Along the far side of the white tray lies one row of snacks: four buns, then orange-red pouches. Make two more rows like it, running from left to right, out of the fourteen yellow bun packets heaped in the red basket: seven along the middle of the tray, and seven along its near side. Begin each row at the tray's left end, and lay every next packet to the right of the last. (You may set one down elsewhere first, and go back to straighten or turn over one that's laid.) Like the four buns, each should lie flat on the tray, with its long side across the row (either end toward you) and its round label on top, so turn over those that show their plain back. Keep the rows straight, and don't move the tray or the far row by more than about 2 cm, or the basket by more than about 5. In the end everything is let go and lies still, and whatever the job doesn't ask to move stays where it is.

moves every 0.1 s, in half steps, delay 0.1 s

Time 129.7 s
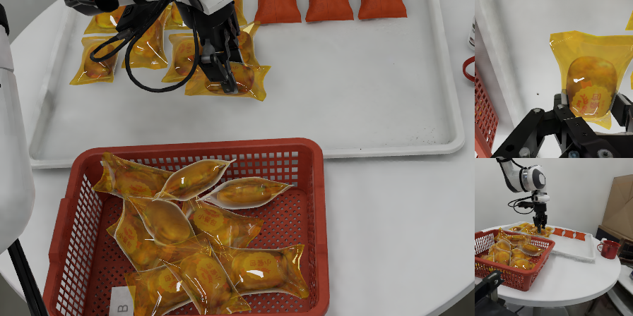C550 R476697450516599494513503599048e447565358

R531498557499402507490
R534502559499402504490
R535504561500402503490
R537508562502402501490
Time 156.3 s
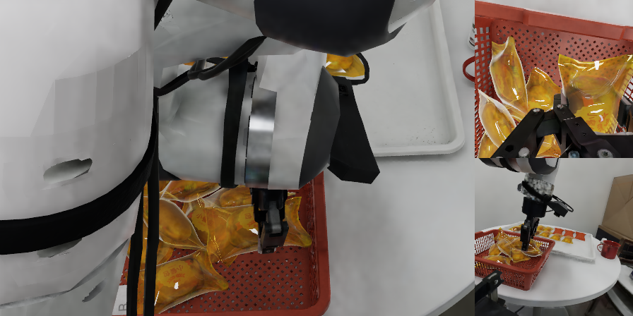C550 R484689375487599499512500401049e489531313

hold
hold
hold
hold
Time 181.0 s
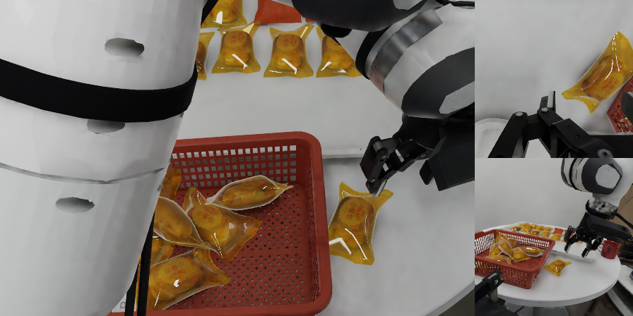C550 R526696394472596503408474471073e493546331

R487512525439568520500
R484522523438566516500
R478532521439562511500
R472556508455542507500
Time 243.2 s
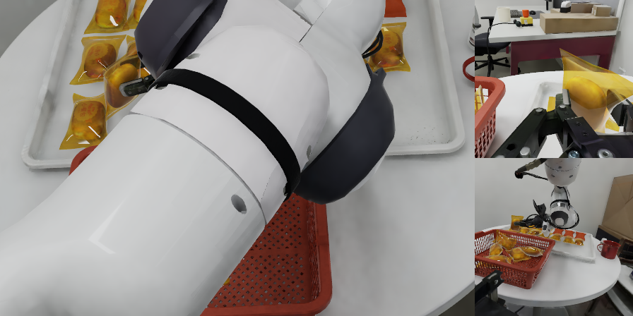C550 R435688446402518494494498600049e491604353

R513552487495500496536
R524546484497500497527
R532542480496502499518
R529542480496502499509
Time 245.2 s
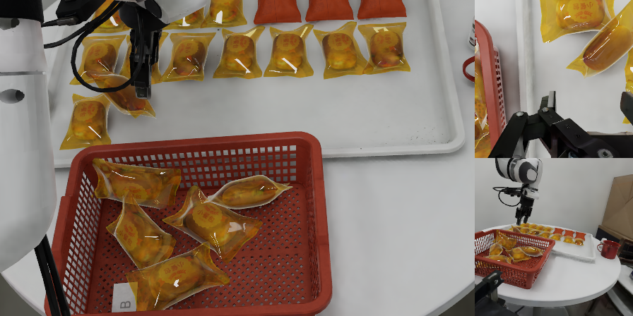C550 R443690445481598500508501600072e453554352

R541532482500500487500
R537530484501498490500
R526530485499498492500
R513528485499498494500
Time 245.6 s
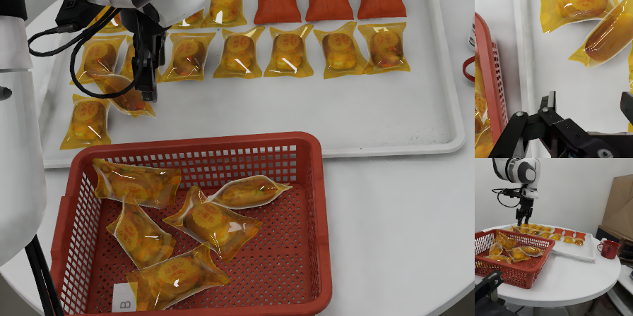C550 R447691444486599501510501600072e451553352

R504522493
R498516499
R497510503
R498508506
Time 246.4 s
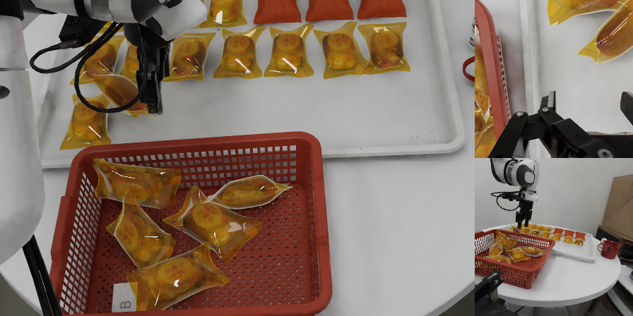C550 R448694441488599500509501600072e450554352

R499500507
R498500506
hold
hold
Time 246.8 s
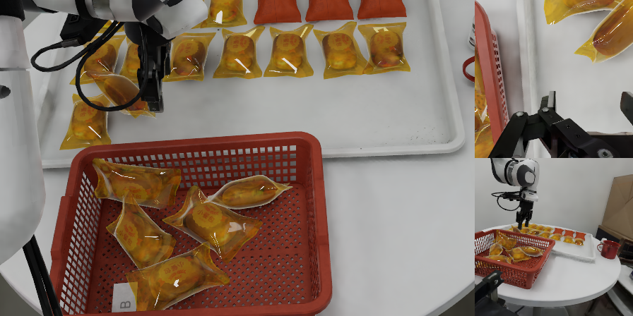C550 R448694443488599501509500600072e450554352

hold
hold
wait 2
R490498509494520508500
R478496523489540517500
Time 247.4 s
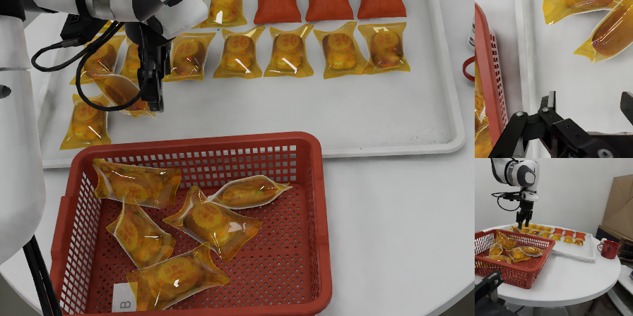C550 R448695443488599501510500600072e450555353

R468496538482560524500
R462498552477570530500
R460500558472576531500
R459504562470578533500
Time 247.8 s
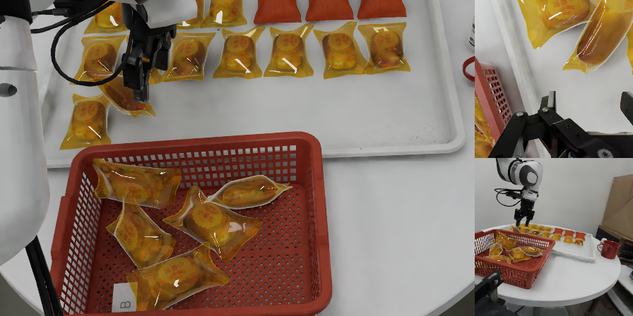C550 R444693446479598496536511592072e451558354

R453520560470574530500
R448534556470568527500
R448558540478548521500
R449578527487528515500
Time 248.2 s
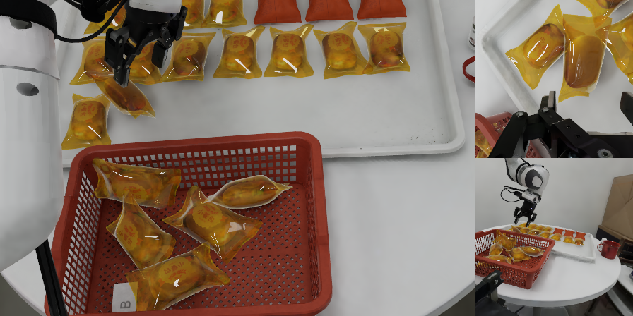C550 R438695453466594492564530571072e452568359

R453582516495514512500
R458578510498508509500
R470554514502506507500
R479534519505506504500
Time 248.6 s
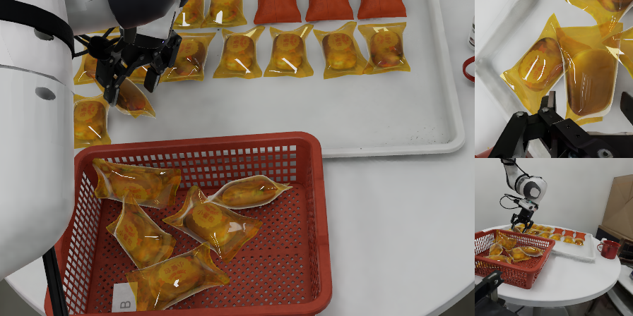C550 R432707452462592489568536564072e452578362

R486514520505504504460
R490502518506504502460
R491496514505504504460
R494494511505504504460
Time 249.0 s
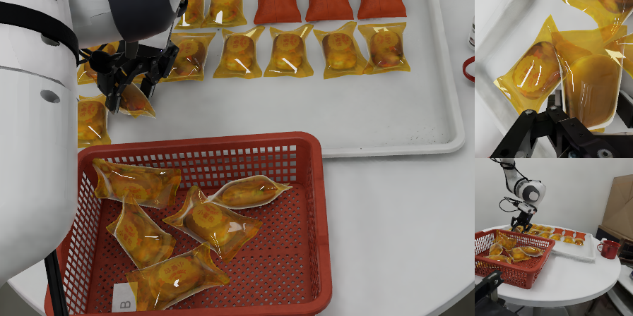C550 R431710453462592489568536564056e452581363

R494494508505504504460
R495494506505504504460
R495492506505504504460
R495492503505504504460
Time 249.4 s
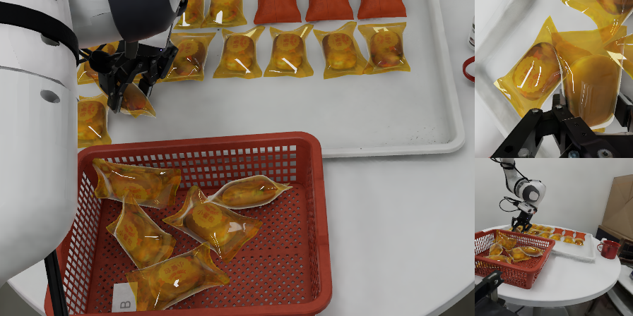C550 R431710453462592489568536564051e452581363

R495490503505504504490
R496490502505504504490
R496488502505504504490
R497488500505504504490
R497478497505504504490
R498468493505504504490
R503436500505504504490
R506406505505504504490
R506416502
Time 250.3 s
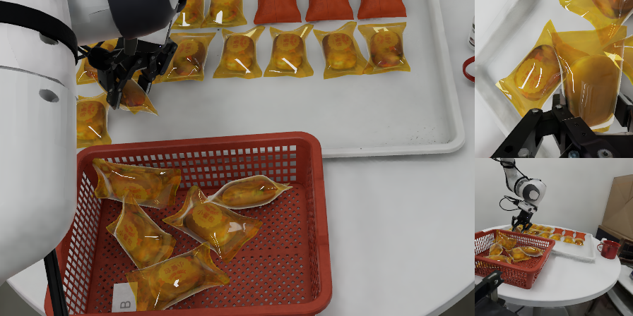C550 R431707455461592491568535564051e452580362

R505436491
R504462480
R502482476
R502488476
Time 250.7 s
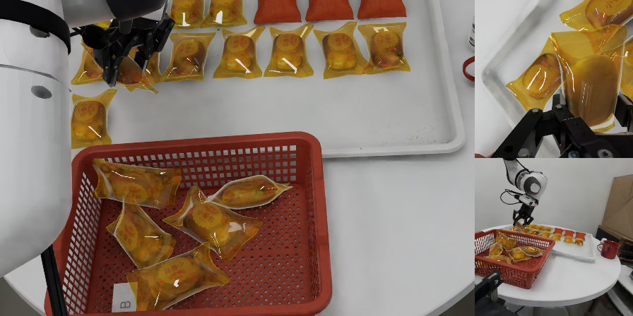C550 R432699457461592493568534565051e452575361

R501488480
R503486484
R502486488
R501492493
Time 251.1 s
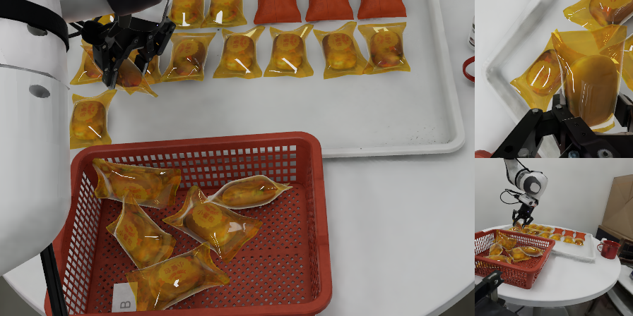C550 R432698455460591492569535563051e452573361

R499498494
R498502499
R499506502
R501506506
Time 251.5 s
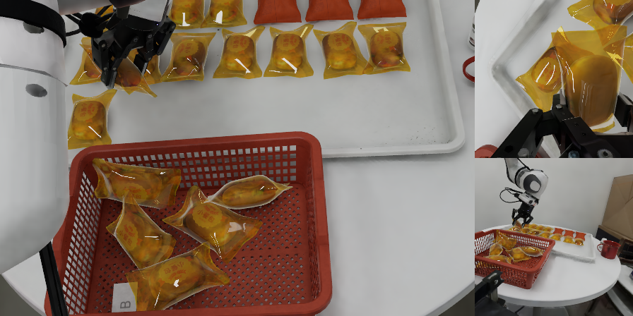C550 R432697454460591492569536563051e452571360

R499504507
R499504507
R499504507
R499504507
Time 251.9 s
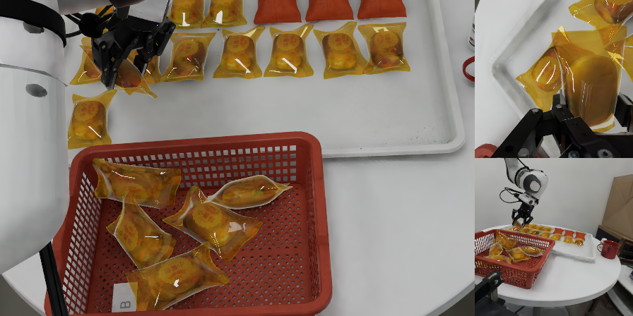C550 R432697453460591492568536564051e452571360

R499504507
R499504504
R499504504
R499504504
R499504504
R499504504
R499504504
R499504504
R499502504
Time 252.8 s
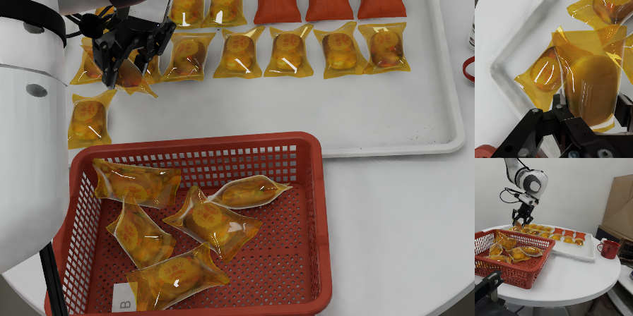C550 R432697454460591492568536564051e452571360

R499502504
hold
hold
hold
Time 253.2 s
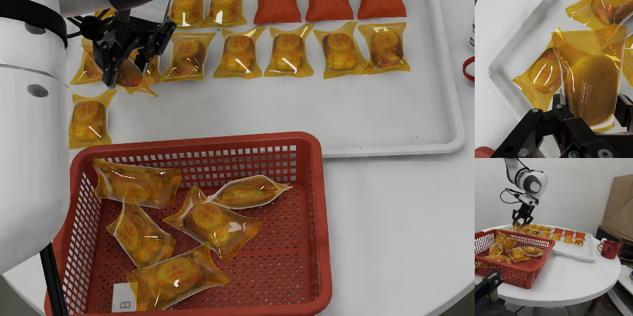C550 R432698454460591492568535564051e452572360

hold
hold
R525486495507494495490
R553476492512488492490
R605476483525478482490
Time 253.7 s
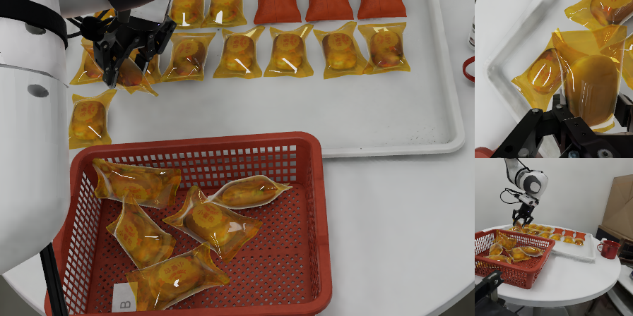C550 R433698455460592493568534565051e453572360

R646476471533470476490
R673478454536464470490
R684478442537460465490
R683478436535456464490
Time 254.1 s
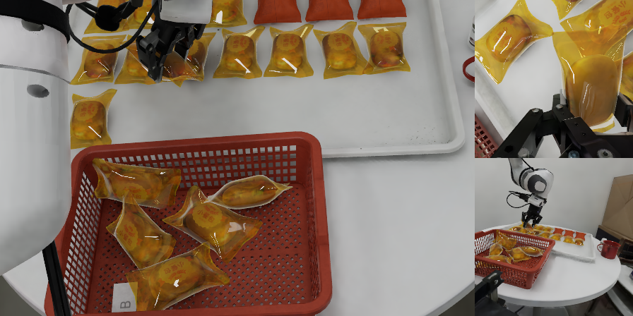C550 R453698458471595506561514578051e456567358

R677478434535454461490
R672480435532454459490
R667482436532454459490
R662488440530454457490
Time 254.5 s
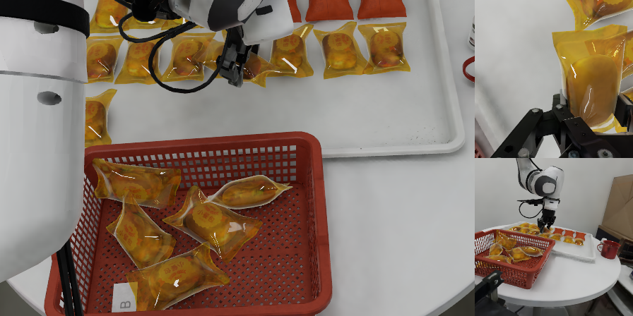C550 R482698454487597522545486588051e464561355

R658492444529454456490
R645510451525458458490
R630524462520460460490
R579548480513470475490
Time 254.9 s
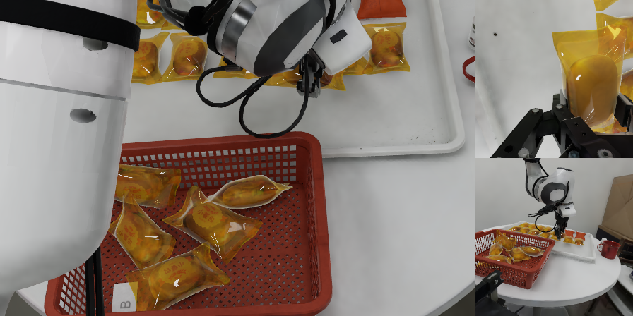C550 R508699448503593535521465591050e475561352

R537566497507480485490
R505560509504488493490
R493546520504492495490
R492528522503494497490
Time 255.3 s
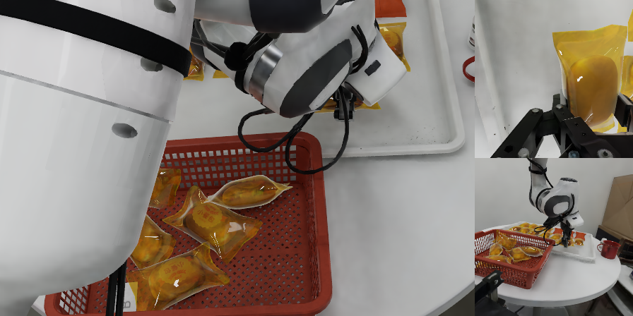C550 R516707445508592538511461591050e482568352

R495516519503494497490
R498506514503494497518
R498500512503494497518
R496498507501494498518
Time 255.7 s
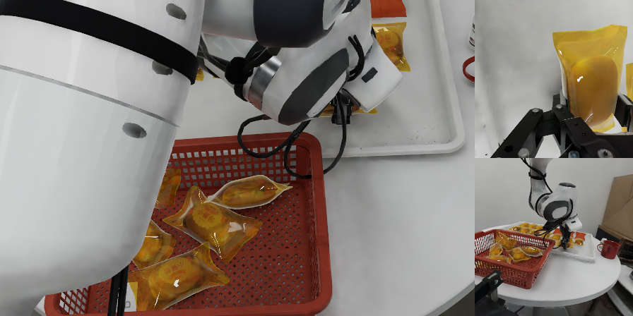C550 R516711447508592539511460591053e482572354

R496498505501494498513
R496498502501494498500
R496498502501494498500
hold
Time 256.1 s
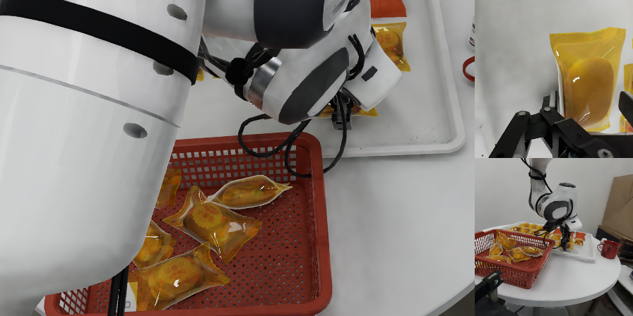C550 R515711448508591540510460591069e482572354

hold
hold
hold
hold
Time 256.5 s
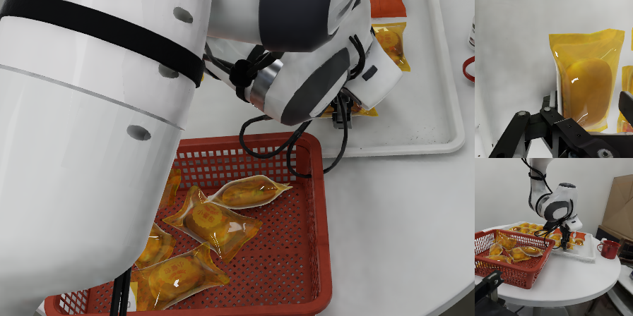C550 R515711448507591540508459591069e483572354

hold
R493488486
R489476475
R492478475
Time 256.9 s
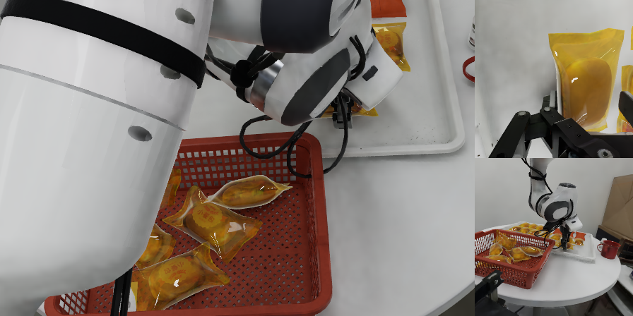C550 R515710448507591541508459591069e483572353

R494478476
R495478481
R496480486
R496482486
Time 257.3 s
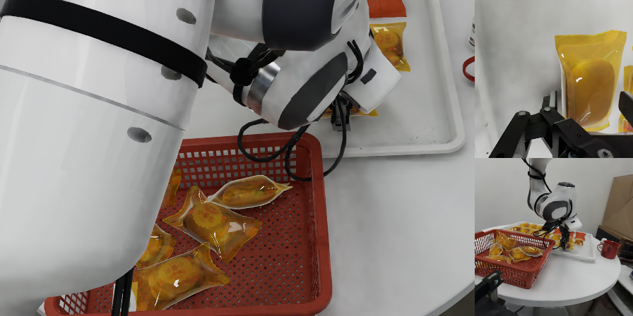C550 R515710446508591541508458591069e484571353

R496484489
R496490492
R498494493
hold
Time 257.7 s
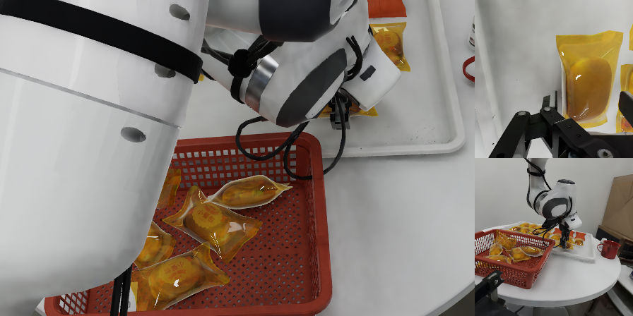C550 R514707445508591541508459591069e484568352

hold
R502504501
R500504503
R500504503
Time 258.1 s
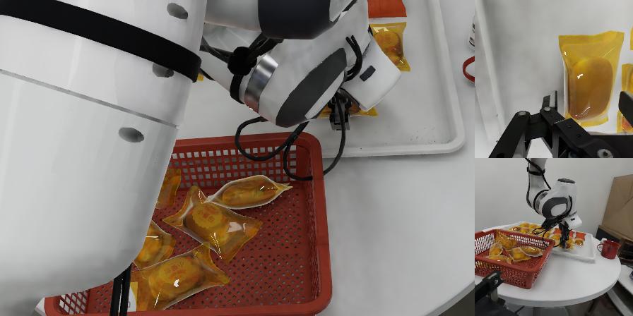C550 R514707444507591540508459591069e483568352

R499504504
R500504503
R502504504
R502502504
R502502504
R503502505
R503502505
R502502504
R502502504
R500504503
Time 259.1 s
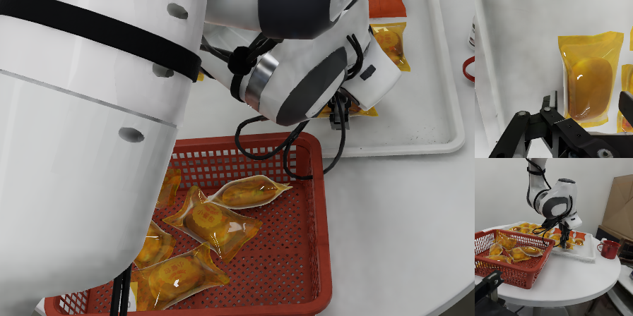C550 R514707445507591540508459591069e483568352

R500504503
R500504503
R500504503
R497476497497500495500
R494448492495502493500
R483444489484504482500
R475438492482506477500
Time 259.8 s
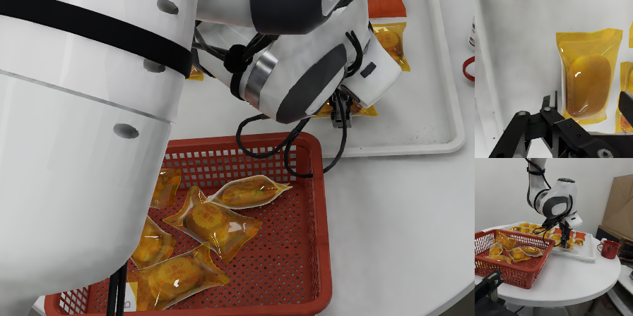C550 R515706445509592539507460592069e479567353

R464440491474510468500
R460444492480510471500
R458458491474512460500
R473472488480512468500
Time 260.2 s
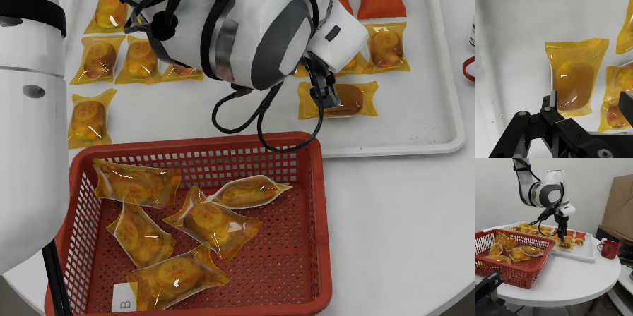C550 R510699447522593528504470595069e457564357

R476484491472514456500
R473494498466516443500
R470496508460516433500
R478506523464512431500
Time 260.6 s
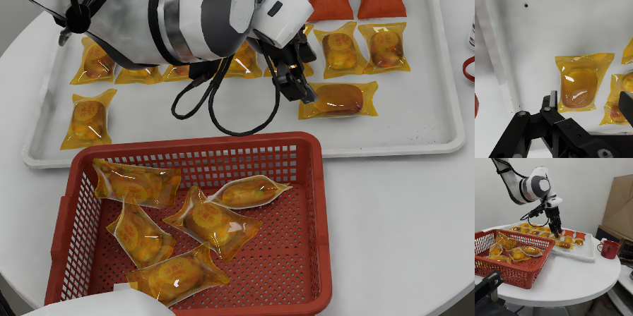C550 R502696444540591510506487599069e432570357

R493518528470508433500
R521520522481504451500
R540516518491502467500
R547504513498502480500
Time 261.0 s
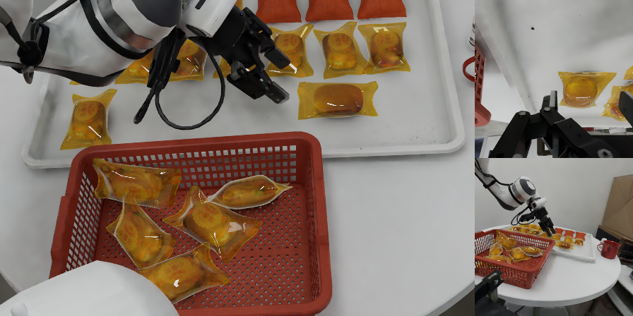C550 R495698446561579495508501600069e416586355

R541492510500502487500
R529486509501504493500
R522486505501504496500
R514490502
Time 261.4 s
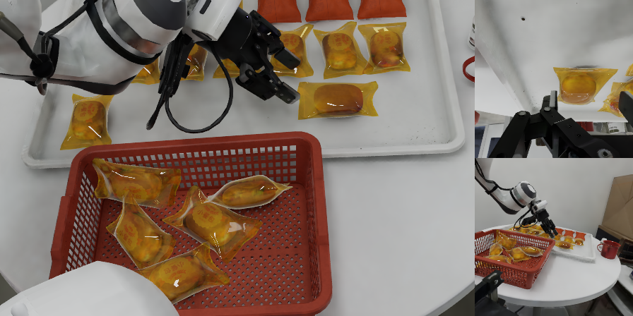C550 R499699447566575494508501600069e417591356

R508496499
hold
R495502496
R493502496
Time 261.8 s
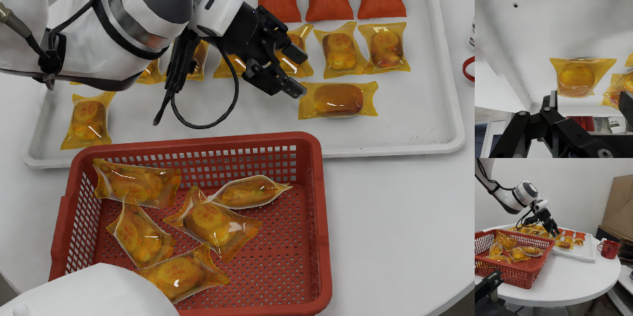C550 R502698448567574494509500600069e418591356

R493502496
R493502496
R495500496
R497498497
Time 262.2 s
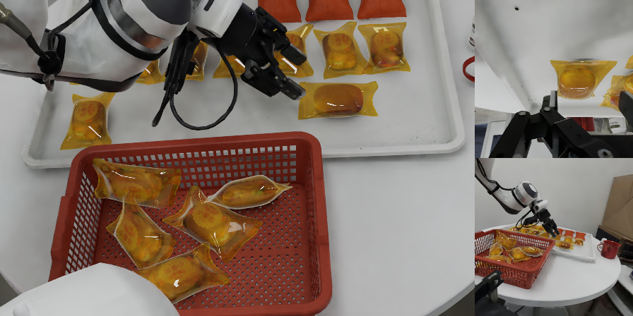C550 R501698448567574494509501600069e418591356

R497498497
hold
R501500496
R501500496
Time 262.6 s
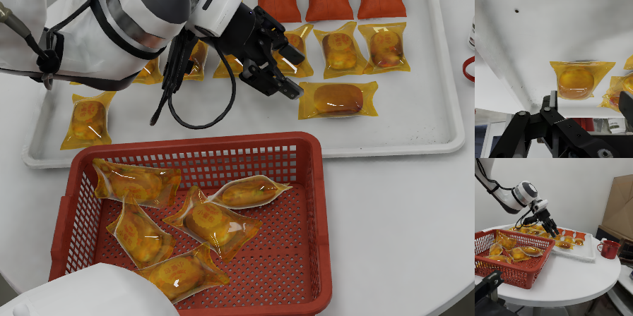C550 R500698448566575494509500600069e418591356

R502500494
R503500497
R503500497
hold
hold
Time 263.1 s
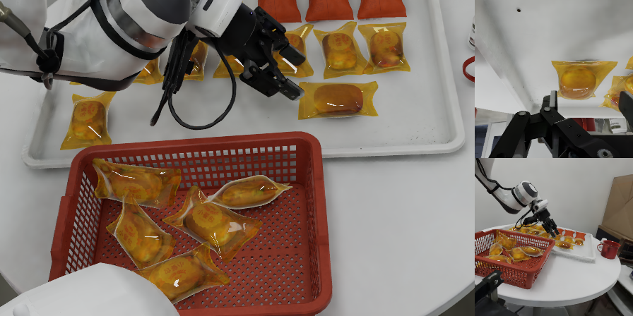C550 R501698447566575493509501600069e418591357

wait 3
R520518501500496500500
R544534500500492500500
R558550502500490500500
R570562504501490498500
R567564507500492497500
R560564509500492497500
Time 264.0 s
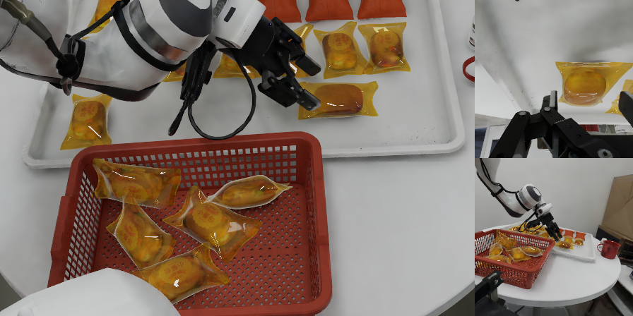C550 R507703445565576494509501600069e422592358

R543552517499492494500
R529540521501492496500
R515526523501492496460e520532507
R509518520500492497460e515522504
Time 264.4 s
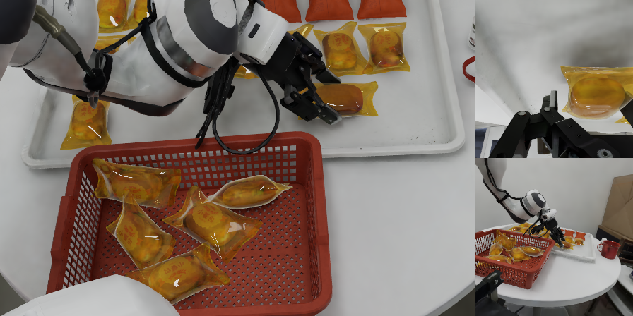C550 R513709444565576494509501600068e426596360

R506512518501492496460
R506510515503496497460
R505508512503496497460
R504508511503496497460
